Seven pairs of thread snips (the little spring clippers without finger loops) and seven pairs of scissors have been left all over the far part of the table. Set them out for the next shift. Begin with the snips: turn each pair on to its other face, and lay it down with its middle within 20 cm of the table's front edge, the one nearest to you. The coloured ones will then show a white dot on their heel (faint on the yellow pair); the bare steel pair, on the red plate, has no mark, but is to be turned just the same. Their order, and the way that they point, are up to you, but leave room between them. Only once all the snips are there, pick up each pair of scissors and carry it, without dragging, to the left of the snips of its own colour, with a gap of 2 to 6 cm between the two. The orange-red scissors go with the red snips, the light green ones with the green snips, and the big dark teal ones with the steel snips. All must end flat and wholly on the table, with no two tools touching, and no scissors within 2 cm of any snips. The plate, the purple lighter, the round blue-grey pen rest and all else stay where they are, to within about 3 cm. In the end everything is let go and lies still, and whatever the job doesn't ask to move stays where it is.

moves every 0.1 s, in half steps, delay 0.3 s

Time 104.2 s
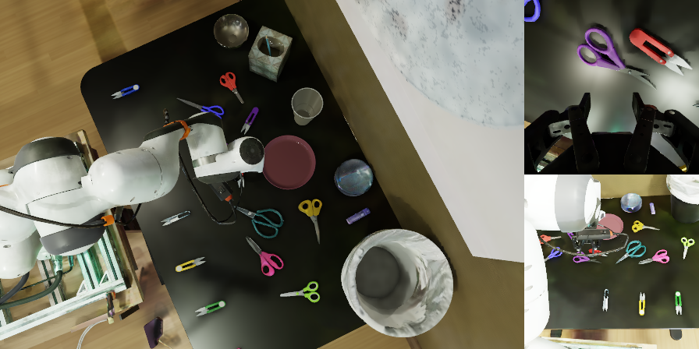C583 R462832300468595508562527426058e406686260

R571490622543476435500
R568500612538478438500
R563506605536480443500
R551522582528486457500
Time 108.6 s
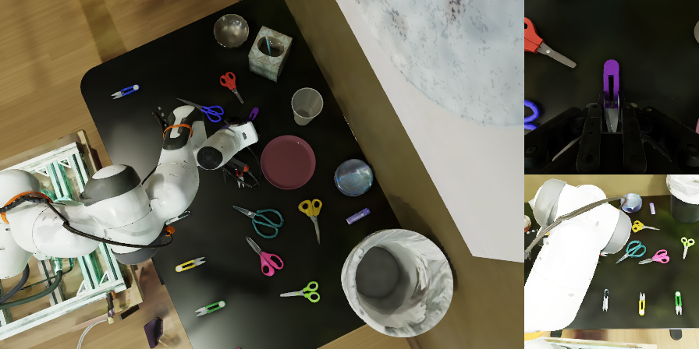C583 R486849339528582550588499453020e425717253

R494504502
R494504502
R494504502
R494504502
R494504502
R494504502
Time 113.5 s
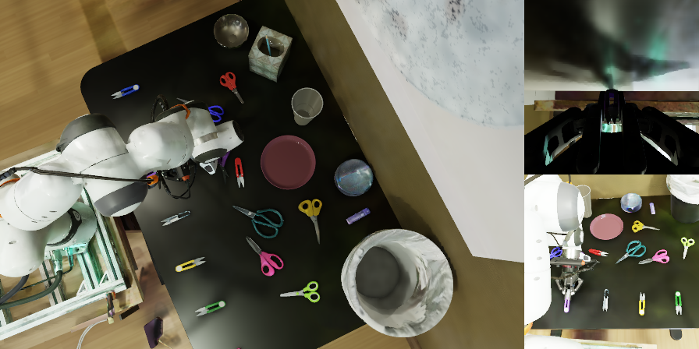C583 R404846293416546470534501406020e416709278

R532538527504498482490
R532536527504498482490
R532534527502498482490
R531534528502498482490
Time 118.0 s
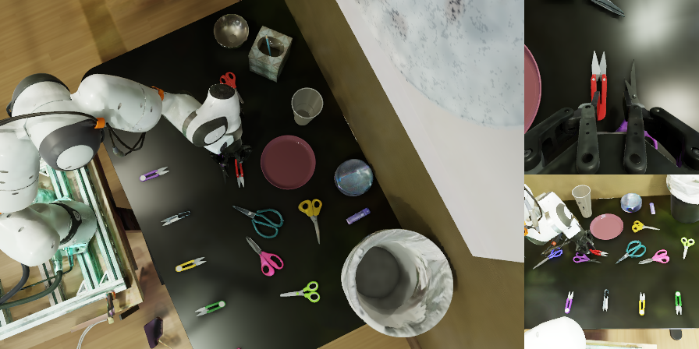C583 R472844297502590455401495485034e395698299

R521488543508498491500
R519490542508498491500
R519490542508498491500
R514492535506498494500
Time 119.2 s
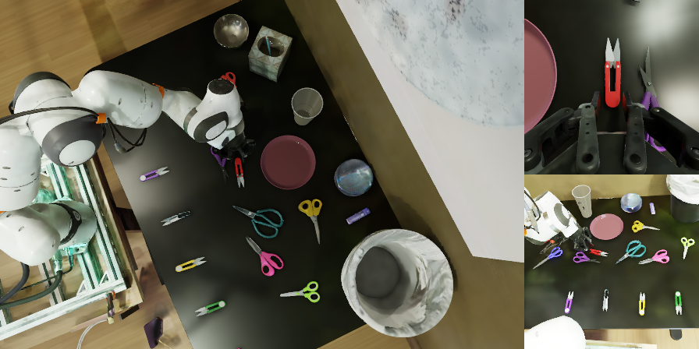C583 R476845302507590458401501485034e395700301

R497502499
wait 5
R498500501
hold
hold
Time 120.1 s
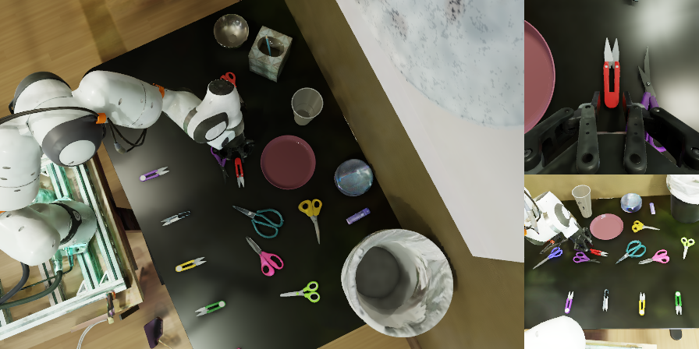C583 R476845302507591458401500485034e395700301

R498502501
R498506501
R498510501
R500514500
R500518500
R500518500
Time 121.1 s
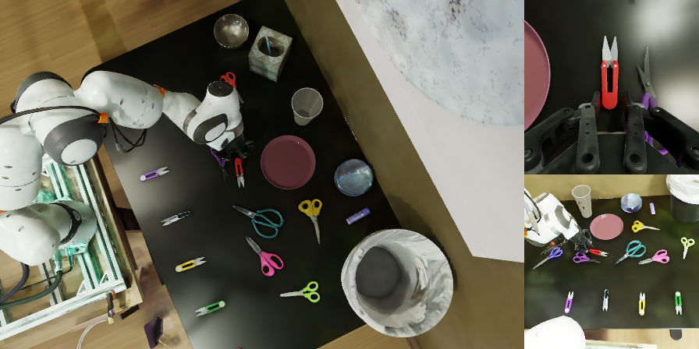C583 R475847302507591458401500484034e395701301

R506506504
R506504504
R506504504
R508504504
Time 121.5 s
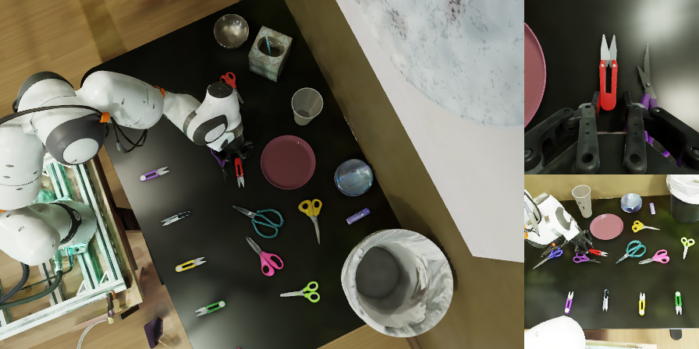C583 R474848302507591458401500484034e395702302

R508504504
R508502504
R505502502
hold
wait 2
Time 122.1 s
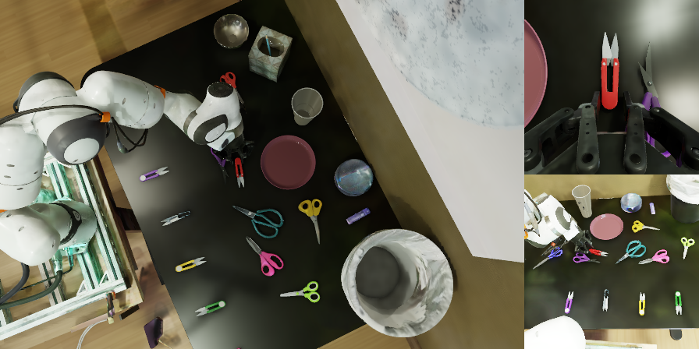C583 R475849302507591458401500484034e395702302

hold
hold
R497502499498500501467
R497504499498500501467
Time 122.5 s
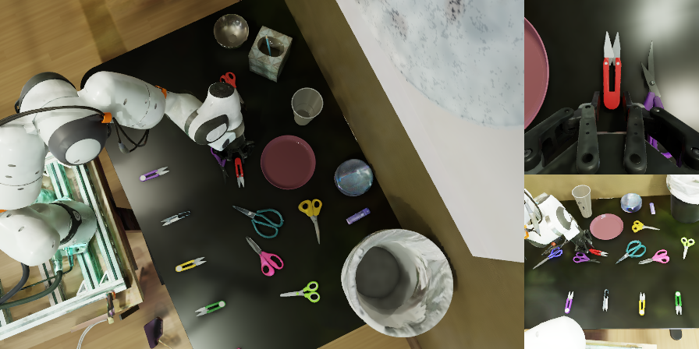C583 R476849302507591459401500484034e396703302

R497504499498500501470
R499502498498502501480
R499502498498502501480
R499502498498502501480
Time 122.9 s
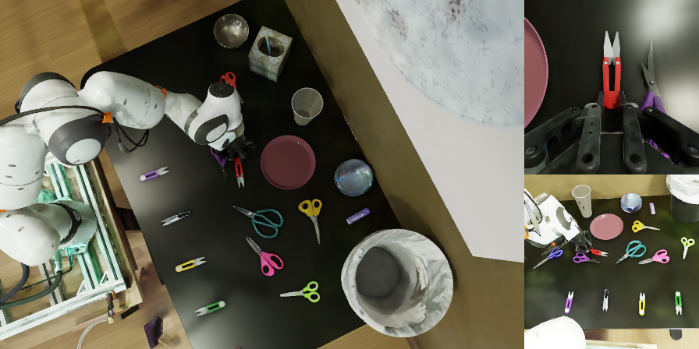C583 R475849302507591459401500484021e396703302

R499502498
R499502498
R499502498
R499502498
R499502498
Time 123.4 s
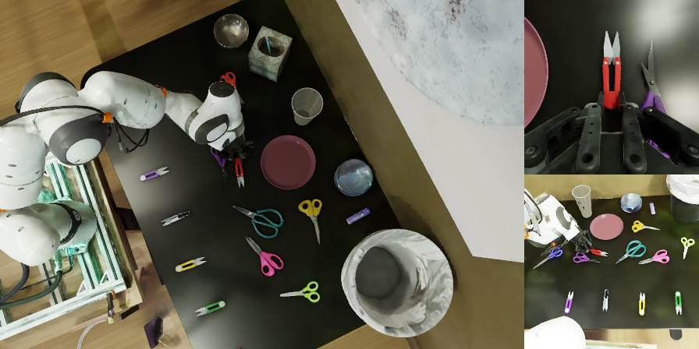C583 R476849302506591458401500484021e396703302

R499502498
R499494498
R499484498
R499450498
R497418499
R492384501501496504490
R482358504501492508490
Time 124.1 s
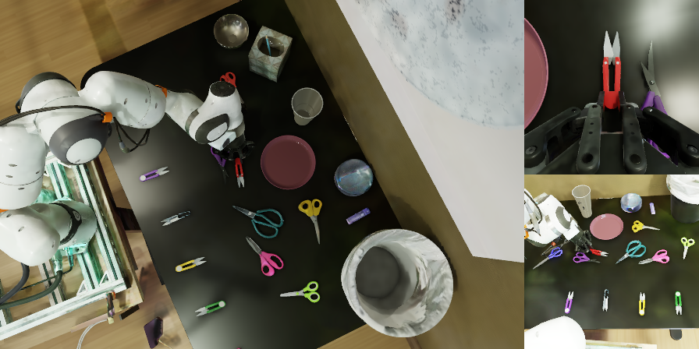C583 R476849302506590458401500485021e396703302

R453356510500480525490
R424366511499468540490
R386404518502454561490
R363438526507444576490
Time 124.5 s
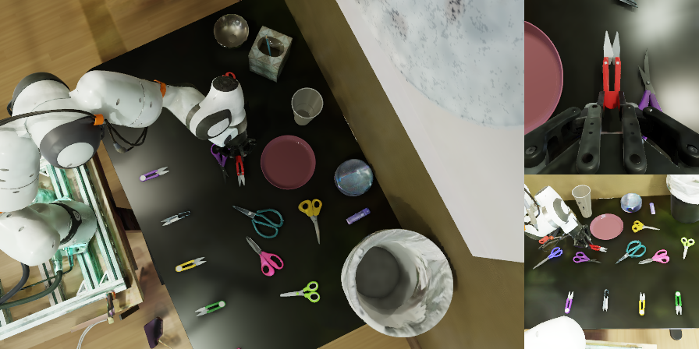C583 R477838303504590458401497486021e394697299

R348466531514438590490
R348478533520436597490
R354482535527438598490
R360482535532440601490
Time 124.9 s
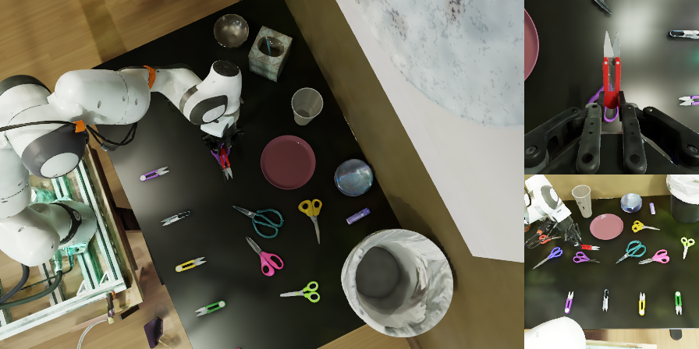C583 R461826307485588456411468467021e391689294

R363488538539442601490
R366492540544446599490
R367498539549452600490
R367498539553456598490
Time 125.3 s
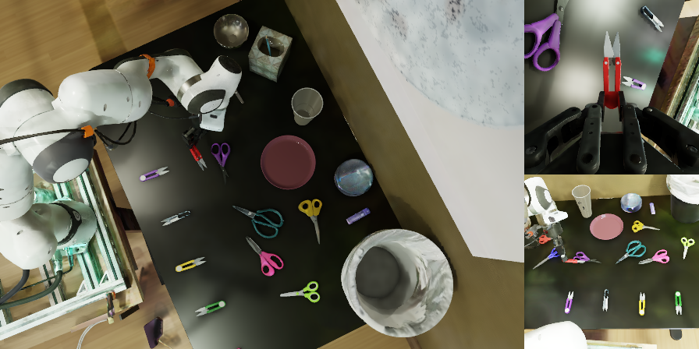C583 R436824313454577456451437440021e394691292

R369498538559462598490
R369498538561466598490
R377506536561474591490
R384516533561480585490
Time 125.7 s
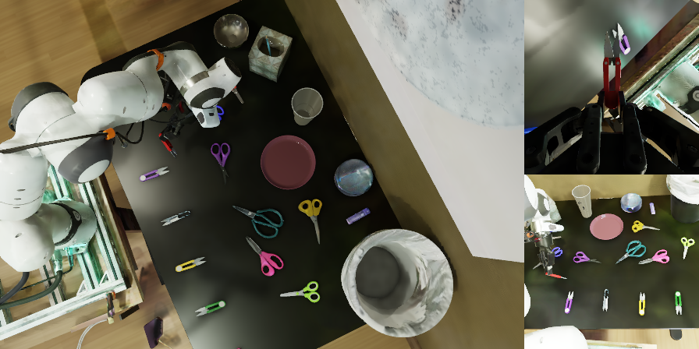C583 R413823319428556459501442419021e401698293

R407526525551488569490
R428530518540492556490
R459530510527496537490
R481528506516498522490
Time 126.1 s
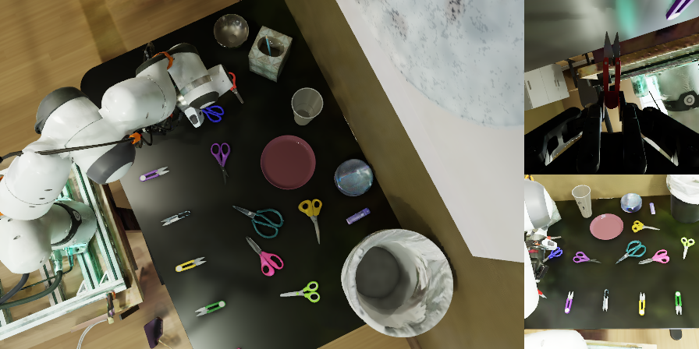C583 R393824325413530462533478408021e407709294

R499520503510498509490
R506514500506498504490
R511520501
R513526502
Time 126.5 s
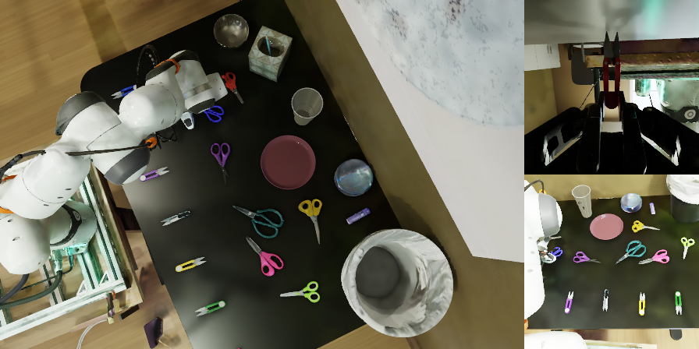C583 R384828327408517464537498407021e412719294

R530544507503498490490
R547562514506498485490
R559576518507498478490
R567588517509496471490
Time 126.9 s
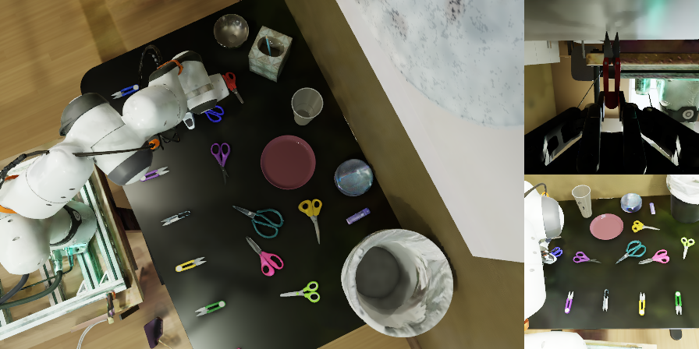C583 R385828328408515464536500407021e412722294

R564588514511494465490
R561588511513494458490
R553584505514492453490
R544576500515490451490
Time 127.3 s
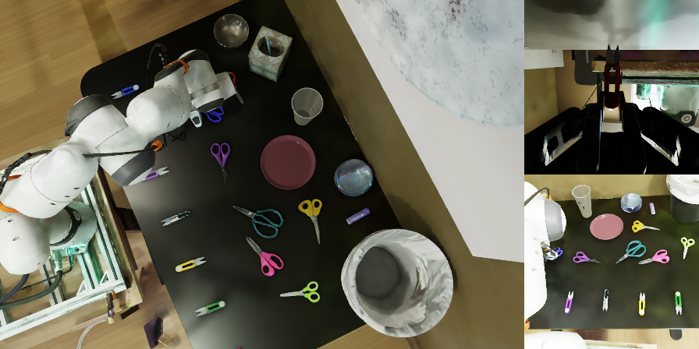C583 R391832332408520467534501406021e413725295

R535560490512490456490
R524544483511488458490
R517526475507488466490e465436516
R514516472506488473490
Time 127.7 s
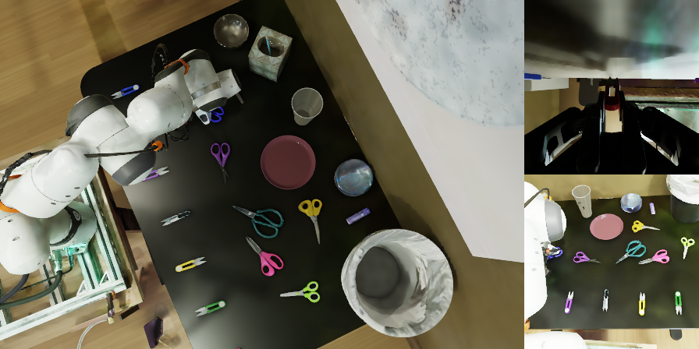C583 R398843336412537471532502405021e413725295

R511510471501488478490
R510508473501488483490
R510508473501490485490
R510508473501490485490
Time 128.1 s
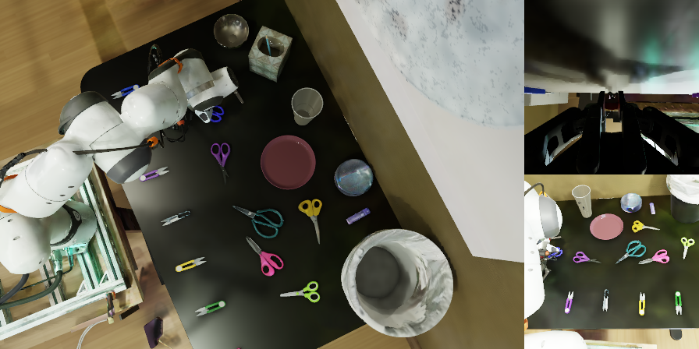C583 R399847337416547472533502406021e411721296

R508506474500492487490
R501502478499494492490
R497500484499494496490
R495502491
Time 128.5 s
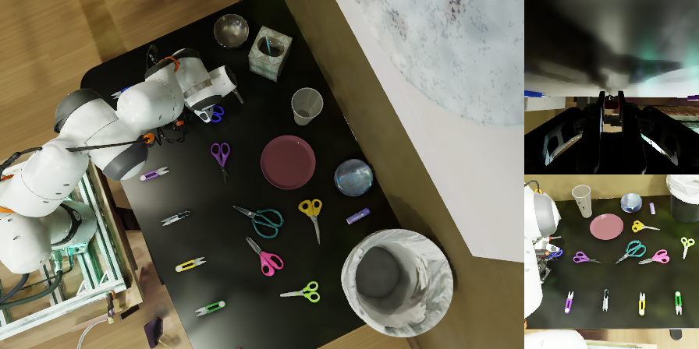C583 R401847336419551471535501406021e410719297

R497502497
hold
hold
hold
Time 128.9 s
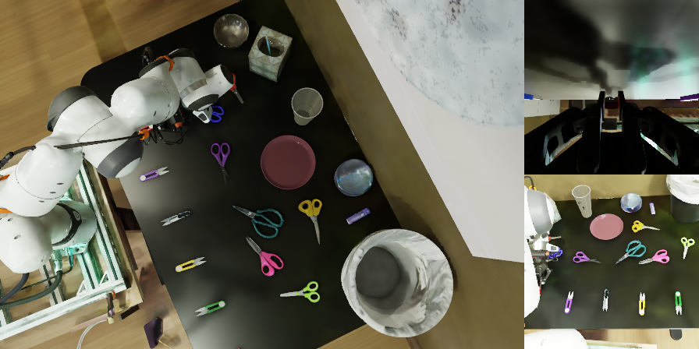C583 R401847333422554468538500407020e408716297

hold
hold
hold
hold
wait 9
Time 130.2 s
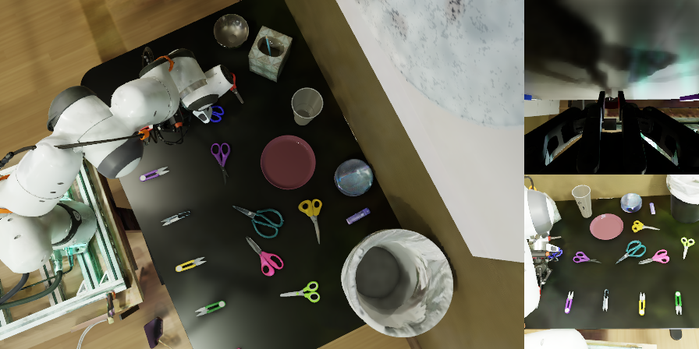C583 R401848333422553468538500408020e408716297

hold
hold
hold
hold
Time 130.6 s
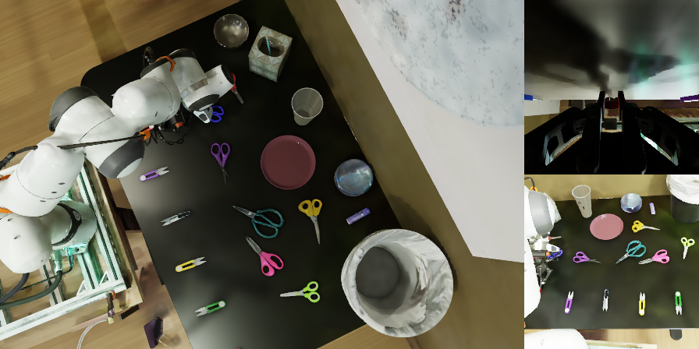C583 R401848334421553468538500407020e409717297

R497498499
R497498497
R497496497499500498514
R497494497499500498513
R497492497499500498513
R497492497499500498506
R499486496
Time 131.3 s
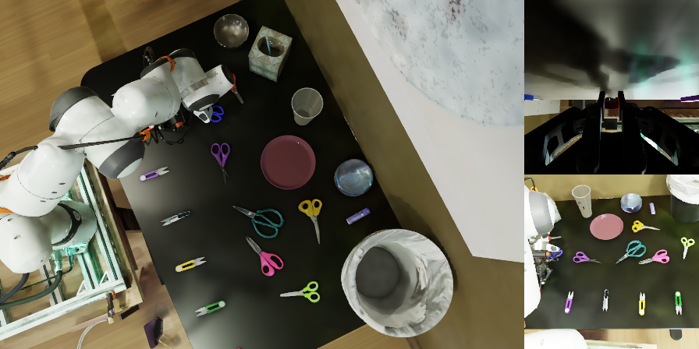C583 R401848334421553468538500407024e409717297

R499480496
R498460494
R498440494
R505422490497502497500
R509412482496504493500
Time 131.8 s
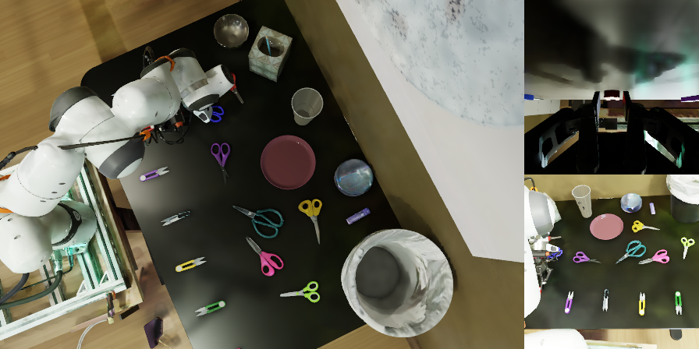C583 R401848334421553468538500407034e409717297

R532416464489510487500
R551426447485514480500
R585446422479522469510
R609464406474528460510
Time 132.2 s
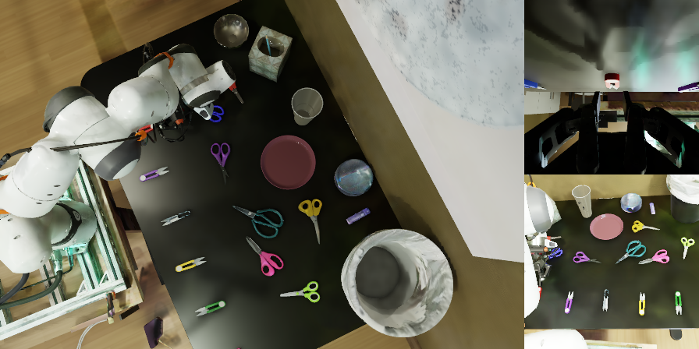C583 R403841335422554468538500407034e408712295

R627476395470534455508
R637486394471538451500
R640490395472540450500
R641492399474542450500
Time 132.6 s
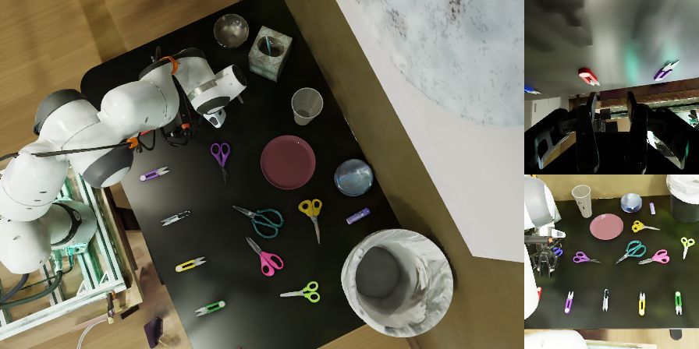C583 R418834325427561470527487405044e407705291

R640492402477544451500
R640492404477546451500
R643490405479548452500
R648490407480548454500
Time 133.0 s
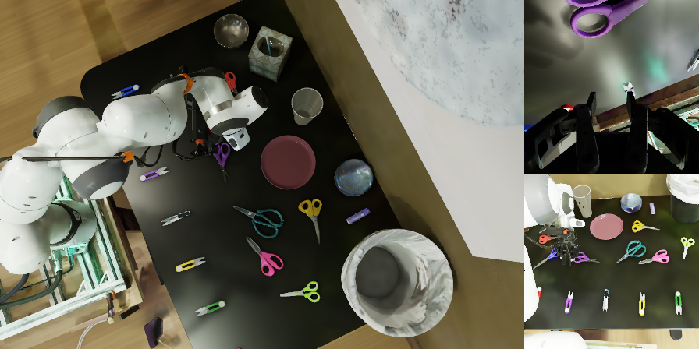C583 R441834309437573475503470405044e408701285

R651490409483550455500
R656490411485552455500
R658496412487554456500
R659500414490554457500
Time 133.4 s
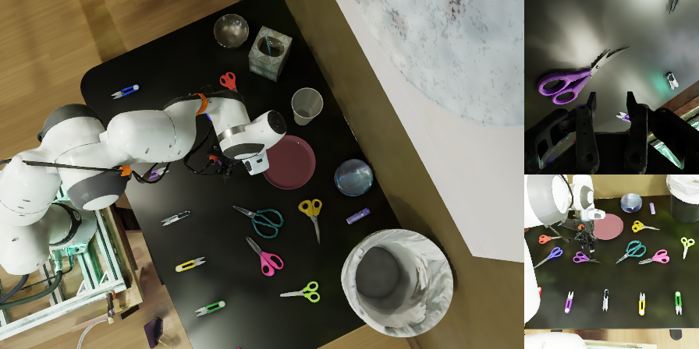C583 R464834294449584480474463411044e410700280

R661506415492556458500
R663510419497558459500
R667512420499560460500
R669510419502560461500
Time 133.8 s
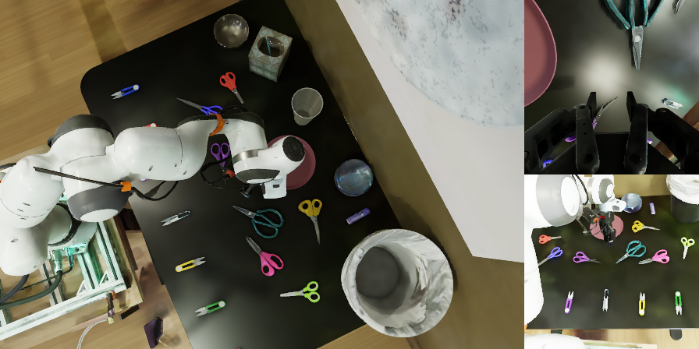C583 R487832278464592484445465424044e413701275

R671512420504560463500
R673514420504560463500
R665526425507556466500
R656538432508552468500
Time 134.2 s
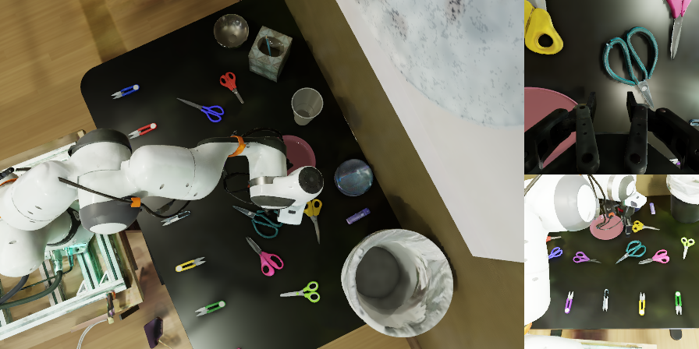C583 R510832264478597491420477444044e419708269

R629550450506542475500
R607558466506532479500
R576556489505522484500
R554552505504514488500
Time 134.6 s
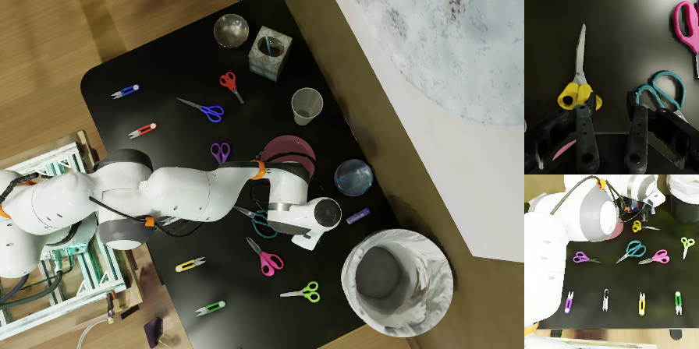C583 R530835250491600497406491467044e425720261

R539538514503508490500
R532524514503506490500
R528516514504506492500
R525514511504506492500
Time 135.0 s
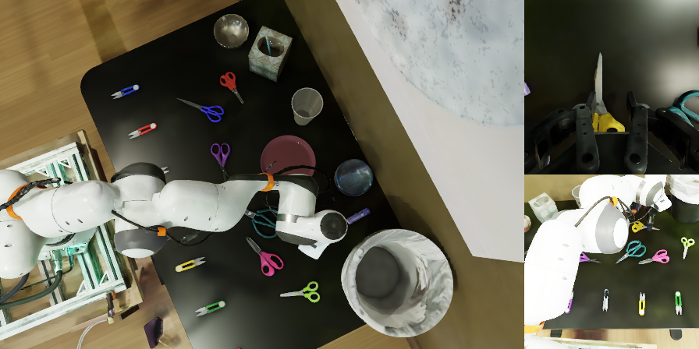C583 R538844245496600498403496476044e429733256

R522516507506506492500
R519518506506506494500
R519516506506504494500
R521514506504504492500
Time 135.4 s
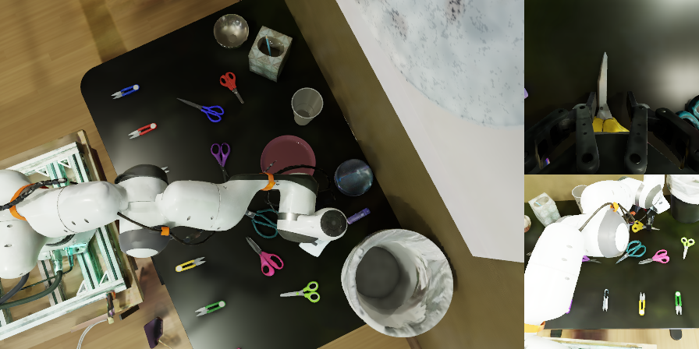C583 R539848246497600498403496477044e429738256

R520508508504504492500
R520502510504504492500
R520502508504504494500
R518502509504504494500
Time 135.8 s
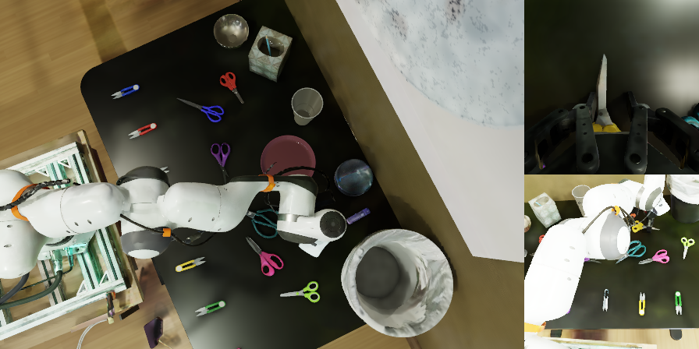C583 R539850246497600498403496477044e429741255

R517502507504506494500
R513502508504506494500
R513502506504506494500
R511502507502504495500
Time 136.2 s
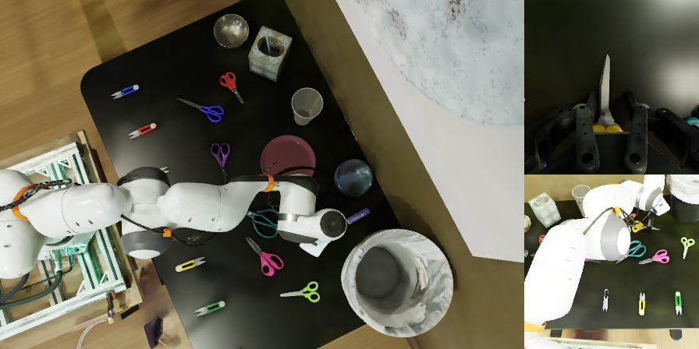C583 R540851246497600498403497477044e429742255

R510500503
R507500502
hold
hold
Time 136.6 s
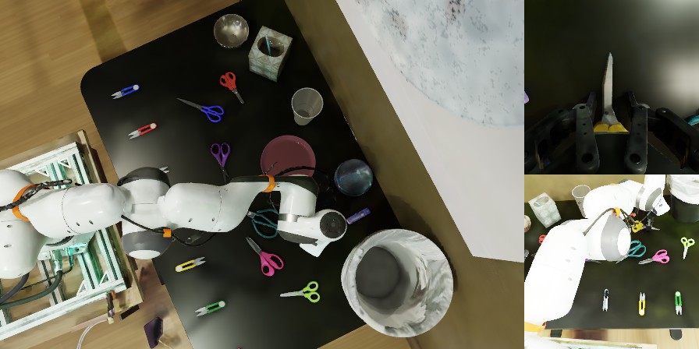C583 R541851247499600500402499478044e429742255

hold
hold
R499500498500500500460
R499502498500500500460
R497502499500500500460
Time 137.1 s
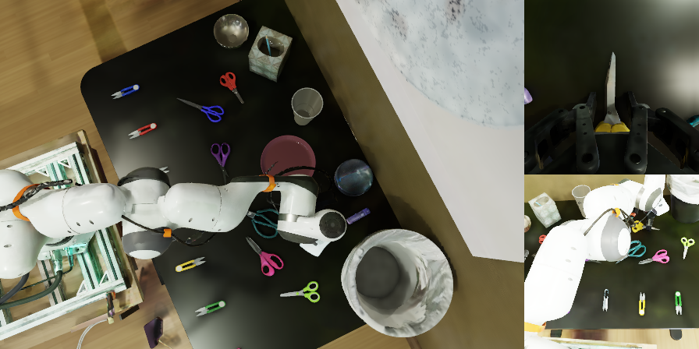C583 R542851247500600500402500479044e429743255

R493498498501500502470e500502500
R491500499501500502480
R491500499499498503489
R490500497499498503489e500502500
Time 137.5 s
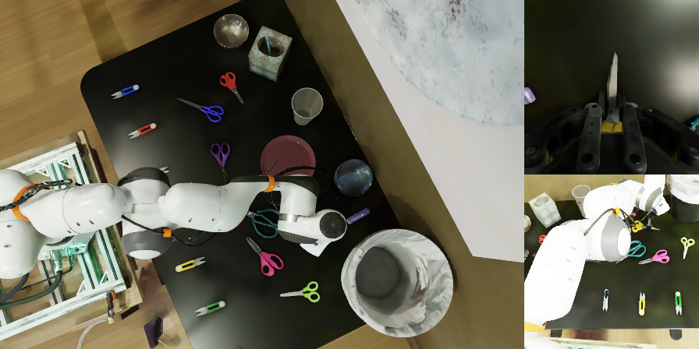C583 R542850247501600500402501479016e429742255

R490500497499498503489
R490500497e500502500
R490500497e500502500
R491500499e500502500
R491500499e500502500
R491500499
R491500499
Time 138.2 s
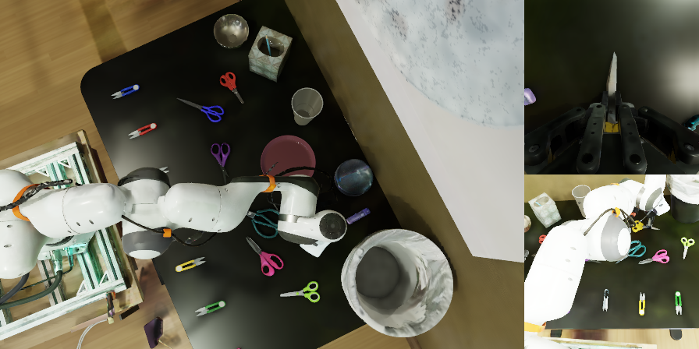C583 R543850247501600501402501480012e429743255

R491500499
R491500499
R491500499e499502498
R492494501
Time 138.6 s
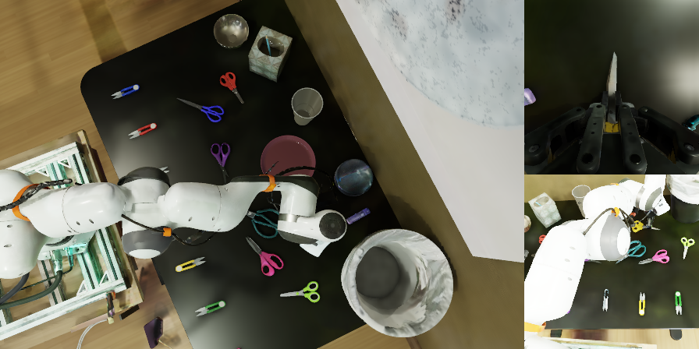C583 R542850247501600500402501480012e429742255

R492486501
R494466502
R497446503
R495426504502496499490
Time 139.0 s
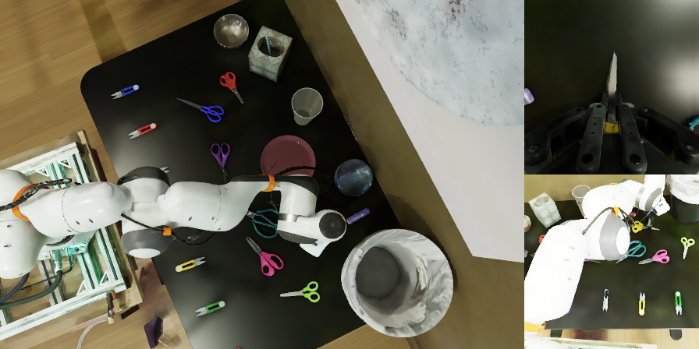C583 R542850247500600500402500479012e429742256

R489412504502492499490
R457420504502480499490
R429432503502468499490
R386452499502450499490
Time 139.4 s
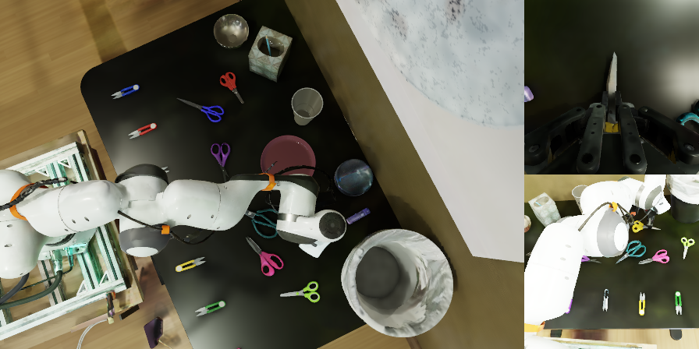C583 R541846246499600499403499478012e429737257

R349466499502436499490
R315474497502424499490
R279486497501418504490
R246504492499416511490
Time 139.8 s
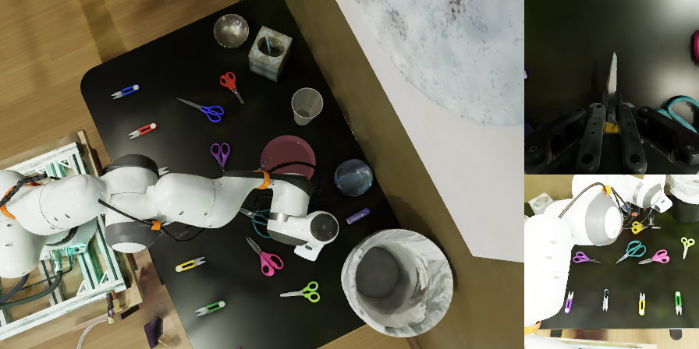C583 R534839245500600499408500460012e426721260

R218522486499414515490
R214528486498412513490
R230518489499412509490
R263494492501410502490
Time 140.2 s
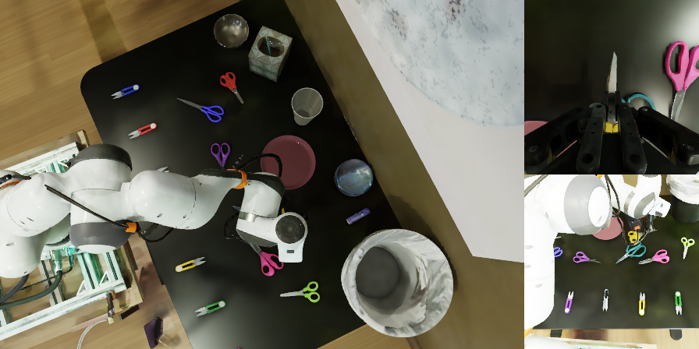C583 R515834244505600500432503427012e417700260

R305468497502410495490
R334456497504410492490
R348454495505410490490
R367468495505416490490
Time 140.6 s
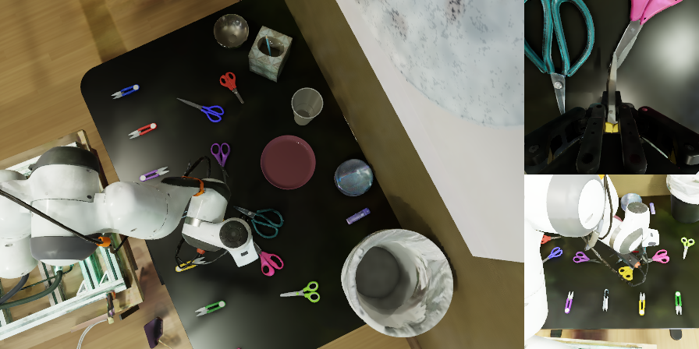C583 R473843241496600499470498405012e407686256

R384484493504424488490
R424498494502440489490
R459508497502454487490
R503512501502470487490
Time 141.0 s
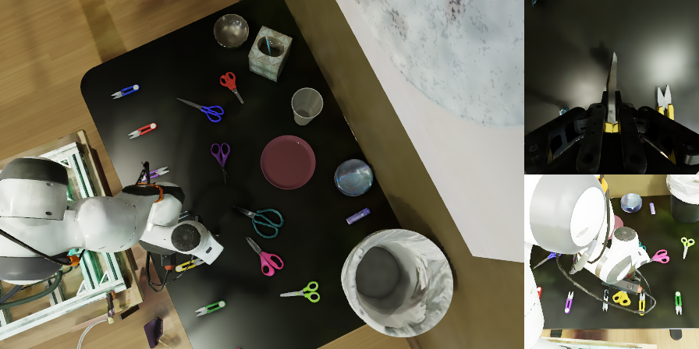C583 R443842239494600500513500401012e397677249

R530514502502482487490
R549516502501490489490
R556518502501494489490
R560518503501496489490
